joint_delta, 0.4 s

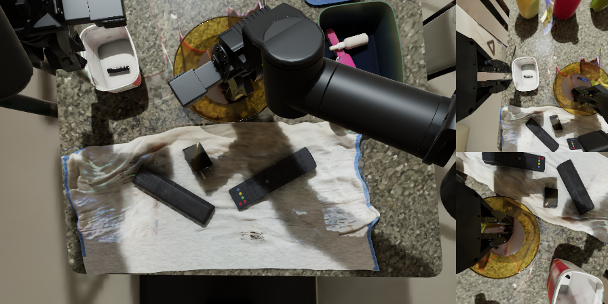R joints -73 -20 97 -81 -2 28 65, 457 3 20, -8 12 -99, 84 54 0, 23. L joints -106 45 -118 -102 38 58 -50, 478 257 139, 0 0 -100, -98 -17 0, 19. Camera 287 -3 857, 4 0 -100, 1 -100 0

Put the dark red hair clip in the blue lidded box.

R444437474374479607549489 L500500500500500500500501
